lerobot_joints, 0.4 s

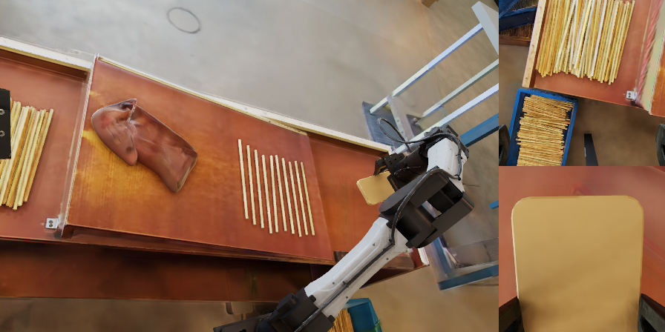R joints -56 138 128 -66 7 23, 282 -679 95, 5 -28 -96, -98 -19 1, 75. L joints 13 78 98 -85 6 11, 273 272 314, 44 -2 -90, 0 -100 2, 98. Camera 7 200 728, 40 -53 -75, -26 -85 47
{"right_j1.pos": -55.6, "right_j2.pos": 138.1, "right_j3.pos": 128.5, "right_j4.pos": -65.5, "right_j5.pos": 6.8, "right_j6.pos": 22.6, "right_grip.pos": 77, "left_j1.pos": 12.7, "left_j2.pos": 77.7, "left_j3.pos": 97.8, "left_j4.pos": -85.0, "left_j5.pos": 6.3, "left_j6.pos": 11.1, "left_grip.pos": 100}

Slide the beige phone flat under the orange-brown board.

{"right_j1.pos": -53.1, "right_j2.pos": 128.7, "right_j3.pos": 113.2, "right_j4.pos": -55.7, "right_j5.pos": 3.5, "right_j6.pos": 28.1, "right_grip.pos": 64, "left_j1.pos": 12.7, "left_j2.pos": 77.7, "left_j3.pos": 97.8, "left_j4.pos": -85.0, "left_j5.pos": 6.3, "left_j6.pos": 11.1, "left_grip.pos": 100}
